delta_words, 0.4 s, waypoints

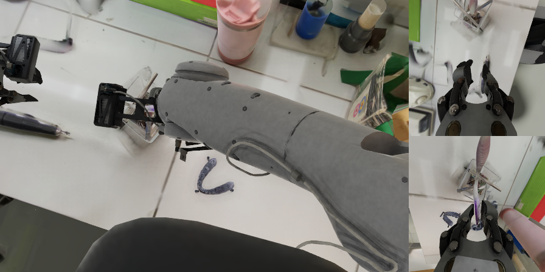R -75 880 224, -28 94 21, 13 -18 98, 15. L -302 855 249, 57 82 -7, -12 0 -99, 20. Camera 1004, 0 98 19, 100 0 0

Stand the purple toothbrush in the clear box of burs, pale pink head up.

R left 53 down 5 away 10 tipaway 2 ccw 9 tipleft 6 close 15 L right 0 tipaway 0 open 1
